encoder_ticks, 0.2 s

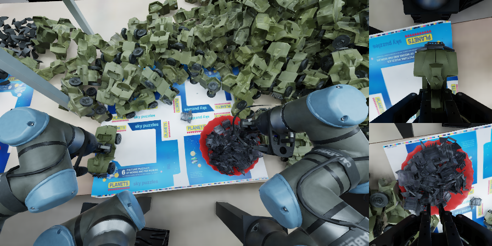R joints -58 -73 -137 -48 93 215, 373 -210 138, 13 17 -98, 3 98 17, 20. L joints -58 -58 -148 -64 88 212, 269 310 95, 0 -1 -100, 0 100 -1, 19. Camera 188 2 683, 34 2 -94, 7 -100 0
1392,1216,485,1507,3102,4497,20,1390,1391,369,1322,3052,4460,19

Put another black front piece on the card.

1392,1217,485,1507,3102,4497,20,1413,1378,350,1352,3055,4483,1
